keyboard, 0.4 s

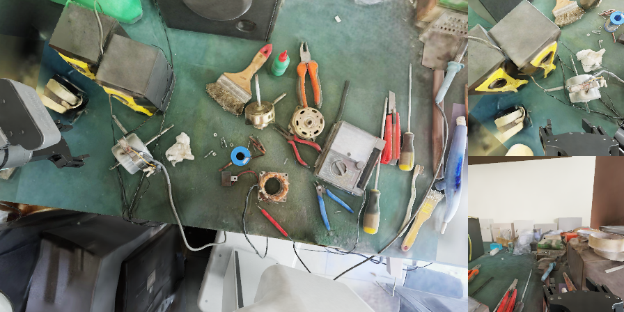R 599 544 1, 6 27 96, 100 0 -6, 64. L -329 547 50, 7 99 16, 47 10 -88, 64. Camera 692, 2 100 4, 100 -2 0

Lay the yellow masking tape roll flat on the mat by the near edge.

L> a25 f1 w1 k2 e3 j4
